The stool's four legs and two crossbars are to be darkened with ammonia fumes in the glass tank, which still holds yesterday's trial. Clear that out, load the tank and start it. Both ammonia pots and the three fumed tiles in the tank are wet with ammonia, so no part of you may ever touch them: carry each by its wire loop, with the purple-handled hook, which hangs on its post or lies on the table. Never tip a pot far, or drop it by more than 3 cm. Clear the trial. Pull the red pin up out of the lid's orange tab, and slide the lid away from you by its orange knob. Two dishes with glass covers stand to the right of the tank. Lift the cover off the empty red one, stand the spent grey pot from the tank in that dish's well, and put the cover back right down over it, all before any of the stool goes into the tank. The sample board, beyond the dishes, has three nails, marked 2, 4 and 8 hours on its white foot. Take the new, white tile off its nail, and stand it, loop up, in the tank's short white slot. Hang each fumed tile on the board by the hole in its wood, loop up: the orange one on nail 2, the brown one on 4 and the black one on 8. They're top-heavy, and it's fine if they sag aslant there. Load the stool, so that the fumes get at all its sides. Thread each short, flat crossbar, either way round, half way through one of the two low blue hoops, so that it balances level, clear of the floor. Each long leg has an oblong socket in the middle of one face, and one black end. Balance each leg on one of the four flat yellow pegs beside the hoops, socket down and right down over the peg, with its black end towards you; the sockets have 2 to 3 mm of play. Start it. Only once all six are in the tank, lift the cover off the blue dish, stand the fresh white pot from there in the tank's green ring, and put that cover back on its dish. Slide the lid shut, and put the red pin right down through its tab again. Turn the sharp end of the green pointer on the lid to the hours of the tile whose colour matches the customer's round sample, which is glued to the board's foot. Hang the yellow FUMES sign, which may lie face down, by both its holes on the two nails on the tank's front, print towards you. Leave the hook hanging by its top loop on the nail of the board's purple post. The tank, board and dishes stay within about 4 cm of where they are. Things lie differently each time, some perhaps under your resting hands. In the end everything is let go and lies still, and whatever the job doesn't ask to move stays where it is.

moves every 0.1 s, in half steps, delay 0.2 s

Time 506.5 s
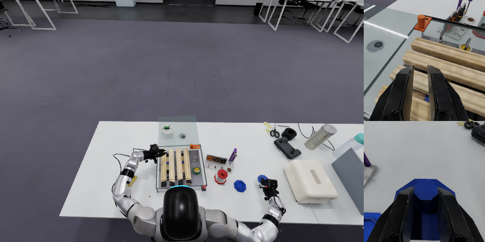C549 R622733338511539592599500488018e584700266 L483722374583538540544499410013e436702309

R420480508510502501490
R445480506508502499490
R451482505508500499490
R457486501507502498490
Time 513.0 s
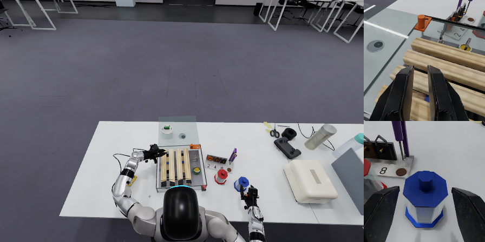C549 R596735329511535593599501488049e575699247 L483722374583538540544499410013e436702309

hold
hold
L521504478501508508533
L544506458499518517533
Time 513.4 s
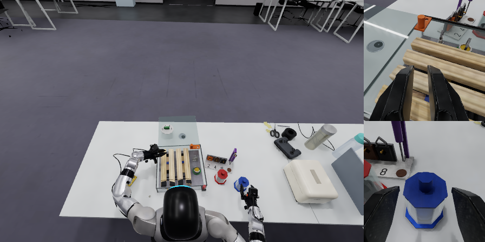C549 R596734329512534593599501487049e575699247 L483722374583538540544499410013e436702309

L551508449499522520519
L551510446497522521500
L552508442499522523500
L551508444499520523500
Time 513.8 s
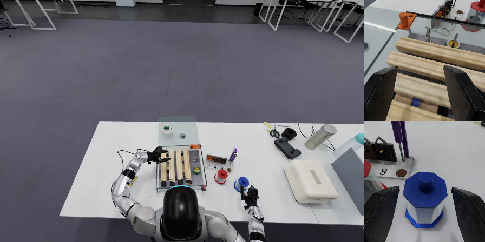C549 R596734329512534593599501487049e575699247 L489723367584545532535501406045e435700308

L552508445499520523500
L554508443499522523500
L554510443497522521500
L555512442496520523500
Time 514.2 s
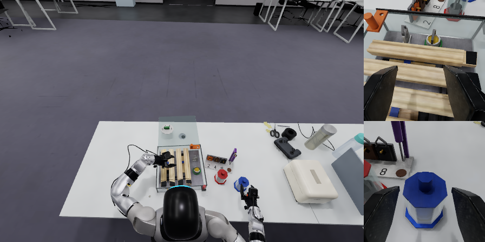C549 R596734329512534593599501487049e575699247 L498723357580556521522505403045e436698310

L557512443495520522500
L559510440496520523500
L535510462497512516500
L537510463497512516500
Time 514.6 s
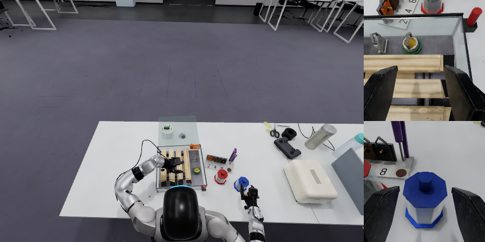C549 R596734329512534593599501487049e575699247 L509724347575566510507506400045e440695314

L547512461497514516500
L561510450497520519500
L534510469497510516500
L531512473497510516500
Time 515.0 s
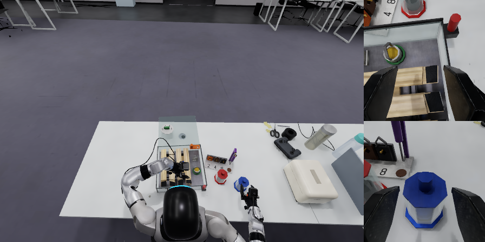C549 R596734329512534593599501487049e575699247 L518725340569573501496506400045e447693319

L532512478499510517500
L538510474500512516500
L527510484498508514500
L522510487498506512500
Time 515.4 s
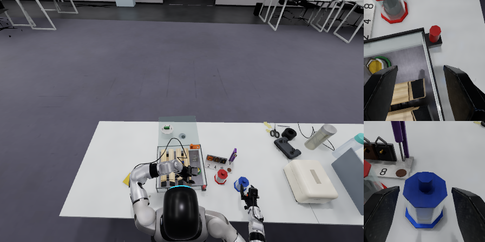C549 R596734329512534593599501487049e575699247 L526726333562579494486504401045e456691324

L516510490498506512500
L512510492498508512500
L511510496498508512500
L511510499499506510500
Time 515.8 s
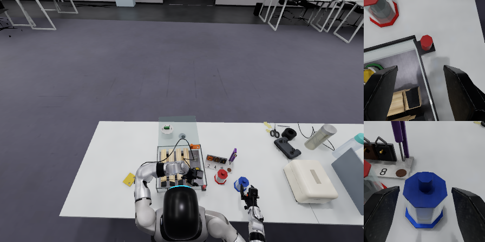C549 R596734329512534593599501487049e575699247 L530727330556583490480502402045e463689325

L510510501502506510500
L511508499502508510500
L509506502502506507500
L505504507
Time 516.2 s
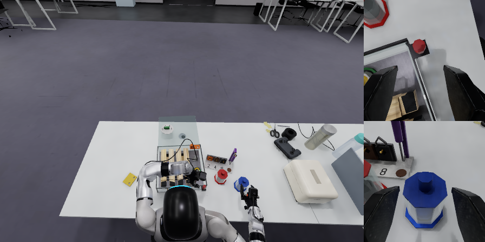C549 R596734329512534593599501487049e575699247 L532729328549586486474499403045e467687326

L501502508
L500500506
L500500506
L500500506
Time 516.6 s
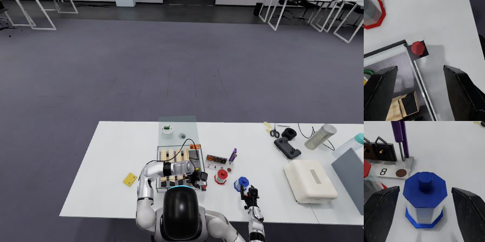C549 R596734329512534593599501487049e575699247 L532729328547587485472498404045e469686326

L500500506
hold
hold
hold
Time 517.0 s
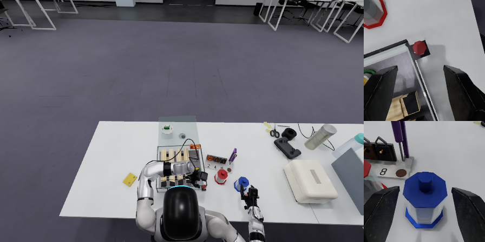C549 R596734329512534593599501487049e575699247 L532729328547587486472499404045e469686326

hold
L510514498
L517530496
L520536496
L515534497
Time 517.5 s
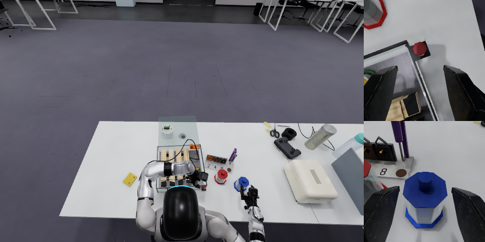C549 R596734329512534593599501487049e575699247 L533731328547587485471499404045e470687326

L514528499
L508518499
L506514500
L505516497
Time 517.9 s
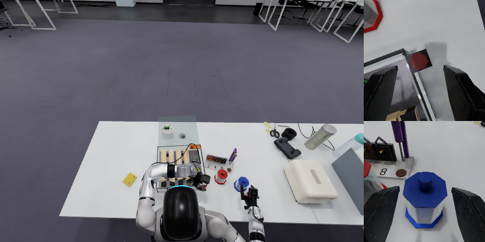C549 R596734329512534593599501487049e575699247 L536736327547587486472500404045e473690326

L508518497
L507518498
L507516498
L505514497
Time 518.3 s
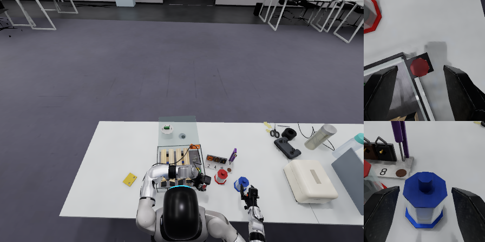C549 R596734329512534593599501487049e575699247 L538738327547587486472500404045e474692326

L504510498
L501506498
L500504497
L500502497
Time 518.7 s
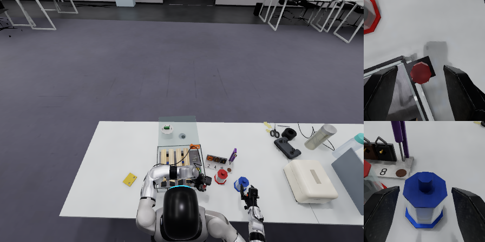C549 R596734329512534593599501487049e575699247 L539740327547587486472500404045e475693325

L500502497
L500502497
L500502497
hold
hold
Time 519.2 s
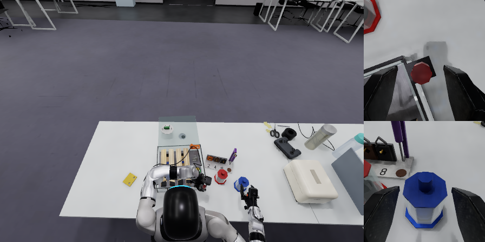C549 R596734329512534593599501487049e575699247 L539740327547587486472500404045e475693325

L500500497500500500460
L500500500500500500460
L500500500500500500471
L500500500500500500484
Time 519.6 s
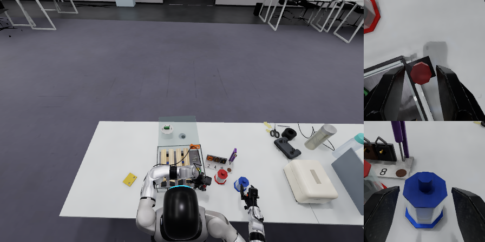C549 R596734329512534593599501487049e575699247 L539740327547587486472500404024e475693325

L500500500500500500484
L500500500500500500484
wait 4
R477498520500492500500 L500490500
R455496540503486500500 L500480500
R437498552504480501500 L500472500
R435500552504480501500 L500468500
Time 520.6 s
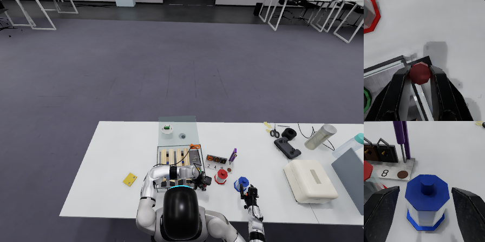C549 R595734331510533594599501489049e575700248 L539740327547587486472500404017e475693325

R433500551502478501500 L500468500
R433500551500478500500 L500468500
R434500549499478502500 L500468497
R433500551499476502500 L500468497
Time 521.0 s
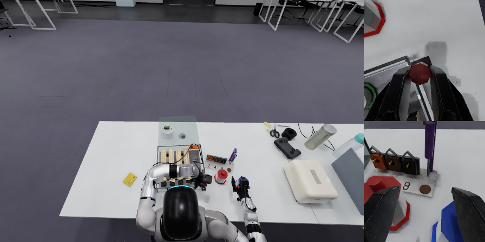C549 R584732341498530595600502502049e578703254 L539735327547587487473500404017e475690326

R434502549499476504500 L500468497
R434504549496476505500 L472476499499496502490
R437508549495476503500 L445486503499490502490
R440508546495476503500 L432492500499490502490
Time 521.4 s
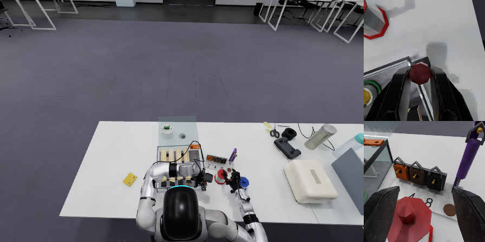C549 R572731351483528595599503516049e582705263 L538730327547587487473500404017e474687325

R441510544495476503500 L429494494500492503490
R441510544494474500500 L423492495502494501490
R445508540493474499500 L429492494502494501490
R448510540493474496500 L430490493500492503490
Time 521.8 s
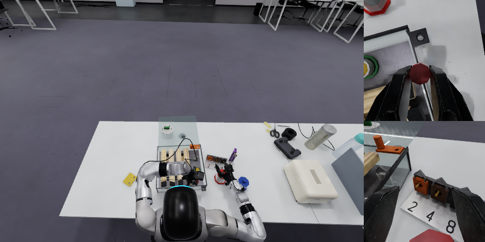C549 R561730361469527591595505530049e583708274 L526728329547588490481500402017e464686325

R445510543493472496500 L428488491499488504490
R452510538495476496500 L436490495500488503490
R451514539494476495500 L467494493
R444510544495472493500 L490498494
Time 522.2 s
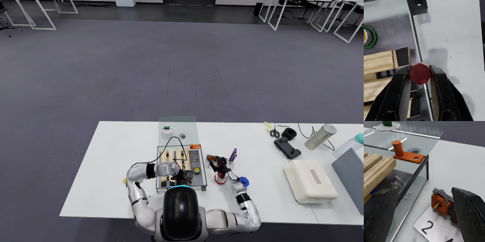C549 R551730369455529584589507545049e582710285 L512726329546589495488500401017e452686322

R451506542495474493500 L498500496
R453510539495476490500
R456506539496476489500 Le497488497
R458502537498478490500 Le495486496
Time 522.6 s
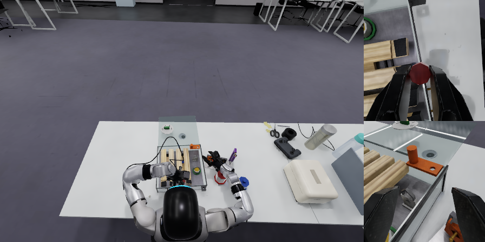C549 R542731376442531576581506559049e578711296 L509726328546589496489501401017e449685321

R471504528498484490500
R475500523499486492500
R476494522501488493500
R479490522501490493500
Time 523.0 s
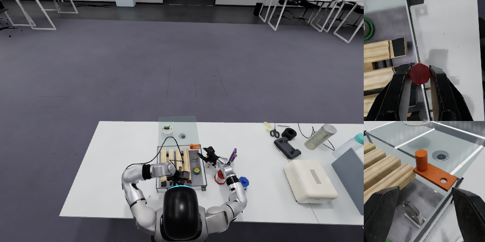C549 R535732382435535567573505568049e573711305 L509726328546589495489500401017e449684320

R482490518502490494500
R483488517502492494500
R484488515504492495500
R481484516504492495500
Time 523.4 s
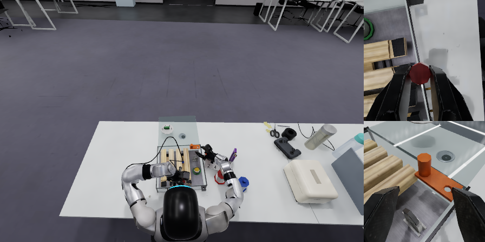C549 R532733385433538563570504572049e570710310 L509726328546589495489500401017e449684320

R481484516504492495500
R485484514504494495500
R491484511505496497500
R494482508504496498500
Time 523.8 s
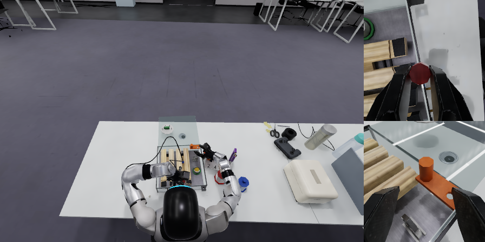C549 R530734386431540561567503574049e568709313 L509726328546589495489500401017e449684320

R492480506506496500500
R492480506506496500500
R489480507507496498500
R493486505
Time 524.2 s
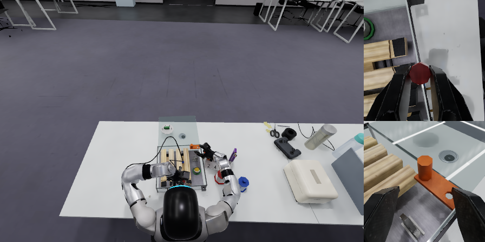C549 R530734387431540560567503575049e567709313 L509726328546589495489500401017e449684320

R496492502
R497494500
R499496502
hold
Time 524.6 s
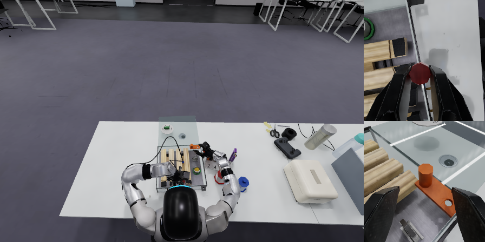C549 R529732387430539560566501576049e567708314 L509726328546589495489500401017e449684320

hold
hold
hold
R489508509
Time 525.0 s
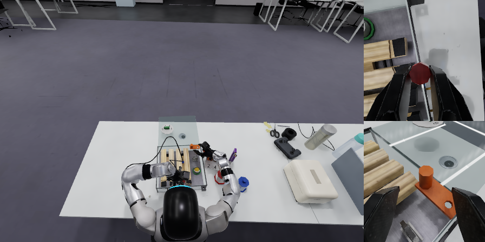C549 R529731388430539560565500576049e566708314 L509726328546589495489500401017e449684320

R479518519
R484516515
R490518512
R487516512
R484516515
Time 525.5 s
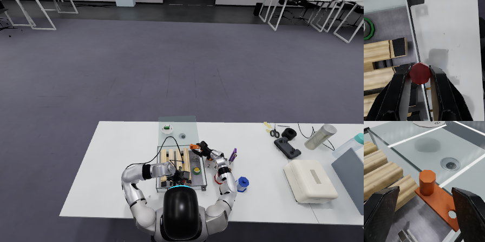C549 R526734390430539560565500576049e563709316 L509726328546589495489500401017e449684320

R491512511
R494510508
R491510508
R488510508
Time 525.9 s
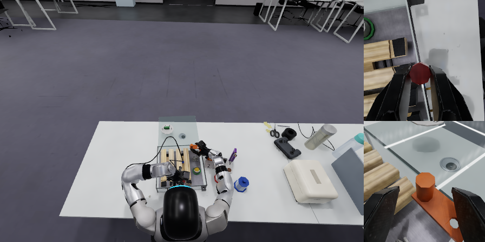C549 R524736392431539560566500575049e560709319 L509726328546589495489500401017e449684320

R488512508
R488512508
R490510505
R496506502
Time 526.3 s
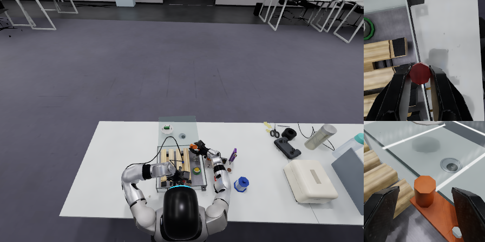C549 R522737394430539560566500575049e557709320 L509726328546589495489500401017e449684320

R497504500
R496502499
R496502499
R494500498
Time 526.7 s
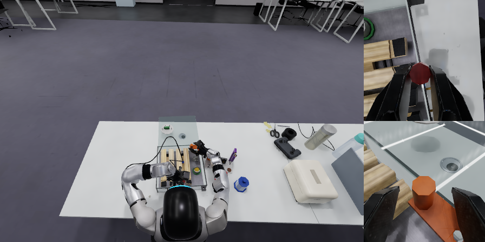C549 R522738394431539561566500575049e555709321 L509726328546589495489500401017e449684320

R496500499
R496498499
hold
hold
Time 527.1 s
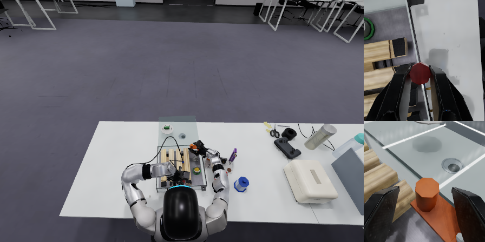C549 R521738394430539560565500576049e555709321 L509726328546589495489500401017e449684320

R500500500499500502460
R500500500499500502460
R502500501499502502465
R500500500500500503483
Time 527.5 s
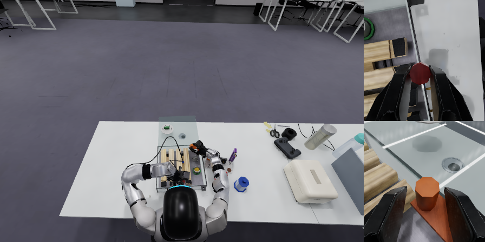C549 R521738394430540560565500576026e555709321 L509726328546589495489500401017e449684320

R498500499500500503483
R500500500500500503483
R500500500
R500500500
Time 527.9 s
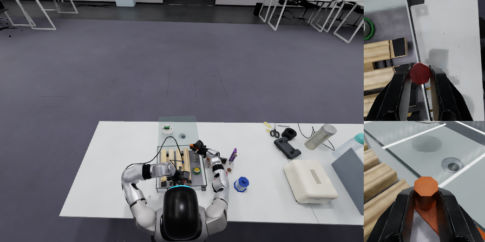C549 R521738394430539560565500576018e555709321 L509726328546589495489500401017e449684320

hold
hold
R501500490
R501500480
R502500467
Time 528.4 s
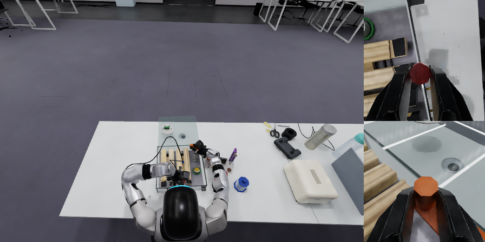C549 R521738394430539560566501576018e556709320 L509726328546589495489500401017e449684320

R503500460
R501500456
R501500456
R502500442
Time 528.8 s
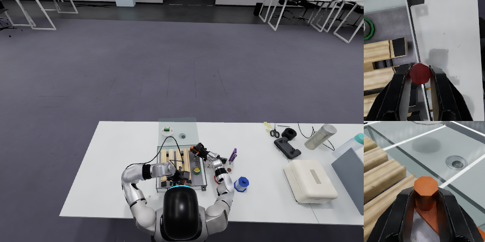C549 R522738389430538560566501575018e562712315 L509726328546589495489500401017e449684320

R504500427498500499490
R503498444
R503498444
R503500434
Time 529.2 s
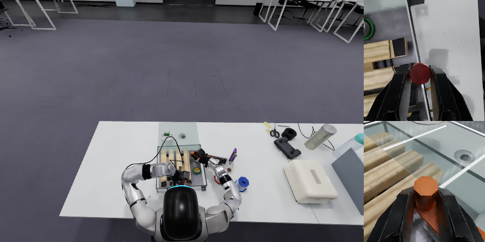C549 R522738379430538560566501575018e569714307 L509726328546589495489500401017e449684320

R503498447
R503498444
R503500434
R503500447
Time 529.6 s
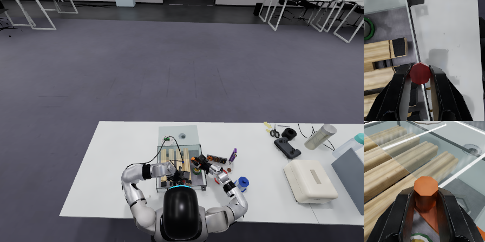C549 R523738369430539560566501575018e575715299 L509726328546589495489500401017e449684320

R503500444
R505500433
R503500444
R503500444
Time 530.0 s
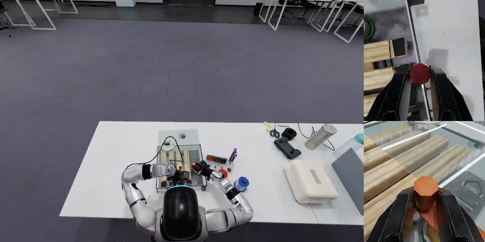C549 R524738359430538561566501575018e579714292 L509726328546589495489500401017e449684320

R503500434500500497490
R504500446
R503500444
R504500440
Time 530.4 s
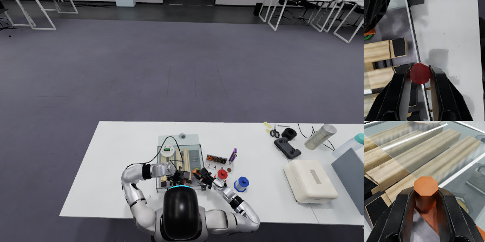C549 R525738348430539561566501575018e582711283 L509726328546589495489500401017e449684320

R503500444
R502500454
R502500457
R503500460
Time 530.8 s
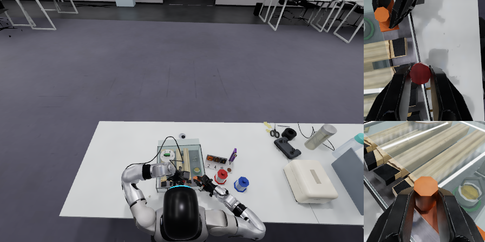C549 R525738339431539560566501575018e584706275 L509726328546589495489500401017e449684320

R502500467
R501500472
R501500480
R500502482
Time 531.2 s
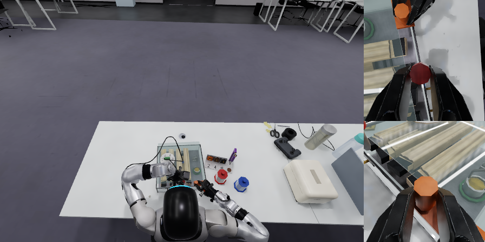C549 R526738333431539561566501575018e584704270 L509726328546589495489500401017e449684320

R500502482
R500502482
R500502482
R500502479
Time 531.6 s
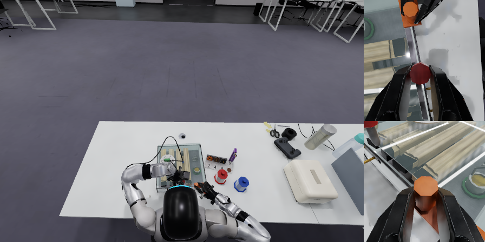C549 R526738330431539561566501575018e584702268 L509726328546589495489500401017e449684320

R500502482
R500502487
R499502492
R499502492
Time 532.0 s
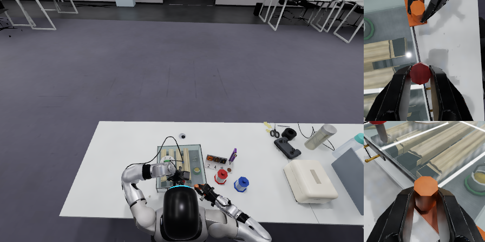C549 R526738328431539561566501575018e584701266 L509726328546589495489500401017e449684320

R501502493
R499502492
R500502494
hold
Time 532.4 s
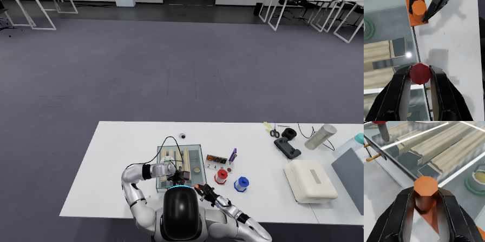C549 R526738328431539561566501575018e584701266 L509726328546589495489500401017e449684320

hold
hold
R498502499498500499533
R500502500498500499533
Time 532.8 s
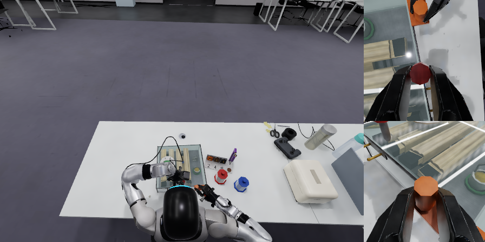C549 R526738327431539561566500575018e584700266 L509726328546589495489500401017e449684320

R500502500497500500525
R503502500497502500506
hold
hold
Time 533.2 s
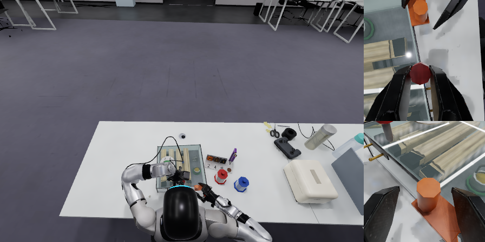C549 R526738327430539560565500576049e584700266 L509726328546589495489500401017e449684320

hold
hold
hold
R512484489
